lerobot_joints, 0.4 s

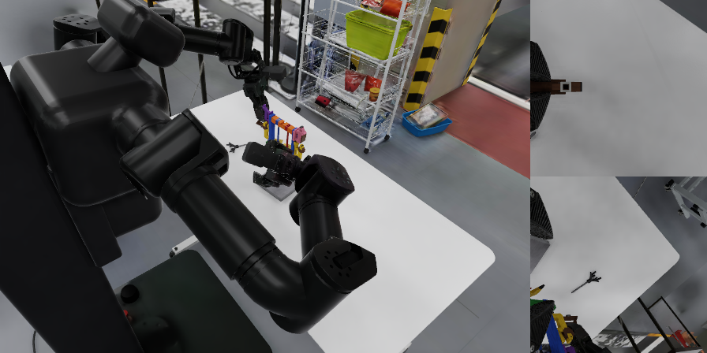R joints -25 -73 48 -128 -2 -13 33, 321 -47 220, 13 85 -51, 68 30 67, 63. L joints -78 42 -87 -76 34 53 -42, 576 261 86, 19 -18 -96, -86 -51 -7, 9. Camera -163 -689 924, 45 57 -69, 79 -61 1
{"right_j1.pos": -25.1, "right_j2.pos": -73.0, "right_j3.pos": 47.8, "right_j4.pos": -128.4, "right_j5.pos": -1.6, "right_j6.pos": -12.6, "right_j7.pos": 33.1, "right_grip.pos": 67, "left_j1.pos": -77.7, "left_j2.pos": 41.8, "left_j3.pos": -86.7, "left_j4.pos": -75.6, "left_j5.pos": 34.2, "left_j6.pos": 53.5, "left_j7.pos": -42.0, "left_grip.pos": 10}

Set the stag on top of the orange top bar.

{"right_j1.pos": -25.2, "right_j2.pos": -73.0, "right_j3.pos": 47.8, "right_j4.pos": -128.2, "right_j5.pos": -1.6, "right_j6.pos": -12.6, "right_j7.pos": 33.1, "right_grip.pos": 68, "left_j1.pos": -72.7, "left_j2.pos": 67.8, "left_j3.pos": -89.7, "left_j4.pos": -114.5, "left_j5.pos": 19.7, "left_j6.pos": 35.7, "left_j7.pos": -32.9, "left_grip.pos": 0}
